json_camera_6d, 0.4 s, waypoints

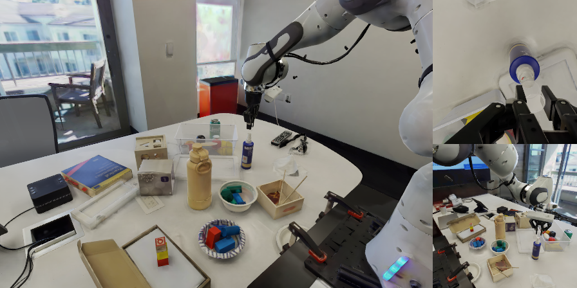R 154 -84 1053, -1 86 51, -48 44 -76, 25. Camera 648, 2 -88 -47
{"arm": {"position": [0.154, -0.084, 1.053], "rotation": [0.875, 0.254, -0.412, -0.484, 0.437, -0.758], "gripper": 0.025}}

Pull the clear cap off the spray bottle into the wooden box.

{"arm": {"position": [0.155, -0.079, 1.042], "rotation": [0.872, 0.251, -0.419, -0.488, 0.401, -0.775], "gripper": 0.000}}
